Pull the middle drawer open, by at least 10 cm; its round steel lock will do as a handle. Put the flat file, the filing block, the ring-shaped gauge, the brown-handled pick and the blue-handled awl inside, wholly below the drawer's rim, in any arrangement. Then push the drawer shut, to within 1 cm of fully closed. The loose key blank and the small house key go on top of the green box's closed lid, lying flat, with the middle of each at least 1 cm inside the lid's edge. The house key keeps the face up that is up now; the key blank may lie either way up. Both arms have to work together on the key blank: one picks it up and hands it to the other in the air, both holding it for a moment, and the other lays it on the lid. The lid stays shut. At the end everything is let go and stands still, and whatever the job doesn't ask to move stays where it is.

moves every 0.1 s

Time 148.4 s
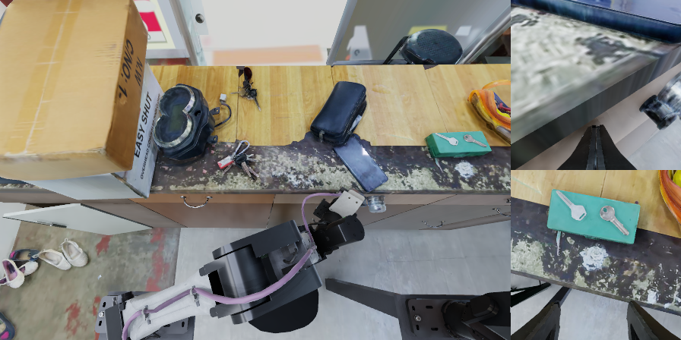C567 R653608310490593536597502524045 L565668299552544573582498443000

R497487504506500499500 L483509529501494503500
R497487504506500499500 L481508529501492502500
R498488503505500499500 L481507528502492502500
R498492503504500500500 L481507528502491502500
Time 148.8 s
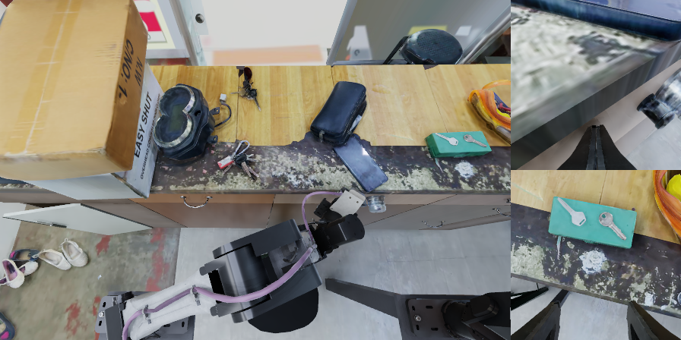C567 R652605311490592539597500524045 L566668299553545572581498441000

R499497502 L480507529502491502500
L481507529502491502500
L480507529502491502500
L480507529502491502500
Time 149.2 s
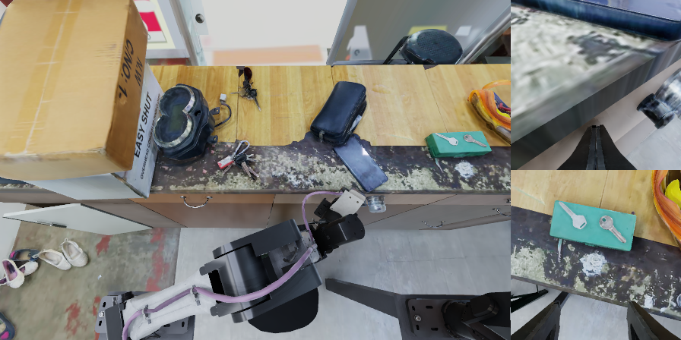C567 R652604311490591540597500524045 L566668299553545572581498441000

L480507529502491502500
L477504520502490501500
L475501512503488500500
L470498492503488500507
L466494473503488501507
L469481459502492501524
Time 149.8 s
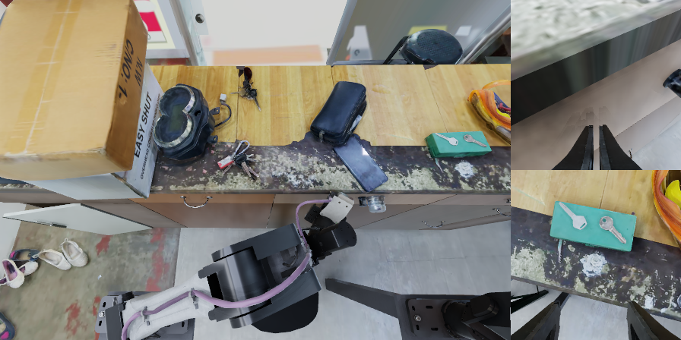C567 R652604311490591541597500524045 L557671294545546576585503448009

L480464451501497498521
L484456461501498496528
L481460473501497497519
L481475485501496499517
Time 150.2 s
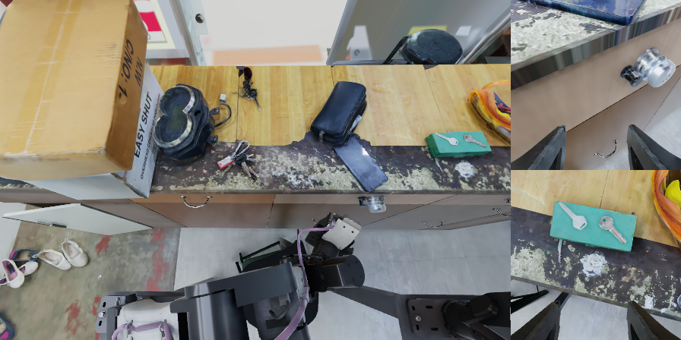C567 R652604311490591541597500524045 L555657280549543576584500446044

L481487490500497502508
L485497495500497503500
L488500497500498503500
L491501499
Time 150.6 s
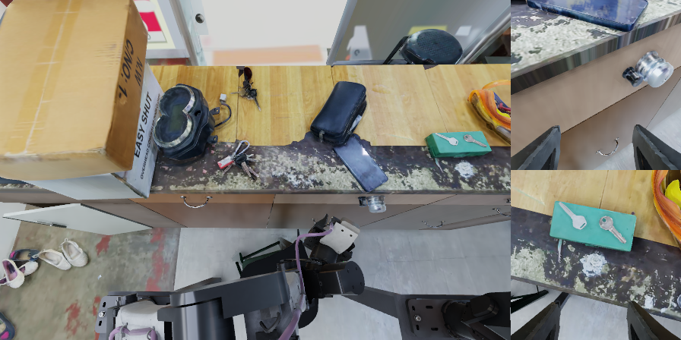C567 R652604311490591541597500524045 L553655278548543577585500447049

L491501500
L491500500
L492500500
L492501500
L492500500
L492500500
L492500500
L492500500
L492500500
L494500500
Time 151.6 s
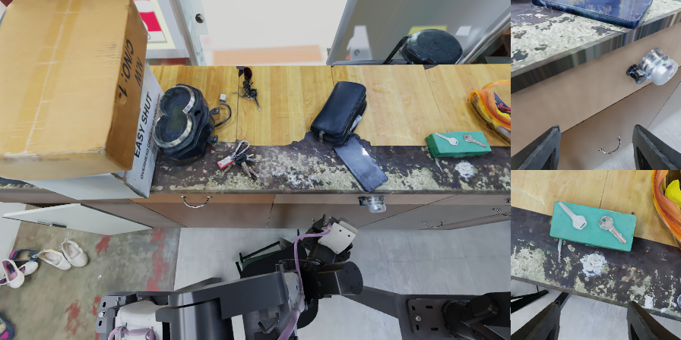C567 R652604311490591541597500524045 L551655278546543577585501448049

L497499500
hold
hold
hold
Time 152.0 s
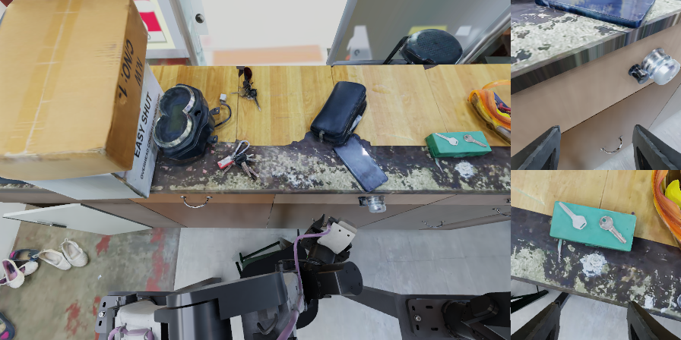C567 R652604311490591541597500524045 L551655278546543578586502449049

hold
hold
hold
hold
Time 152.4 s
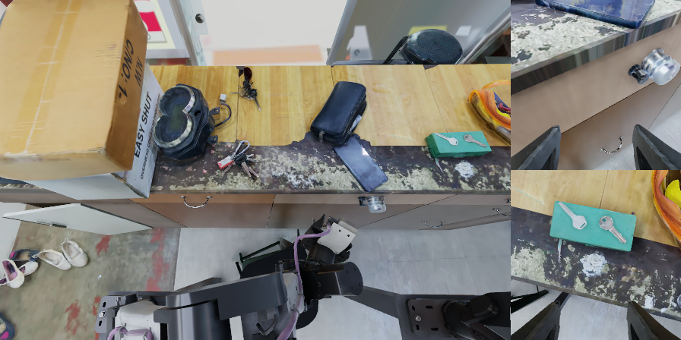C567 R652604311490591541597500524045 L550655278546543578586502449049

hold
hold
hold
hold
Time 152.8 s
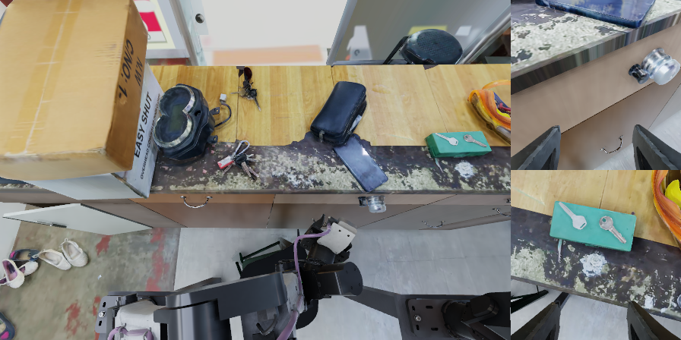C567 R652604311490591541597500524045 L550655278546544578586502449049

hold
hold
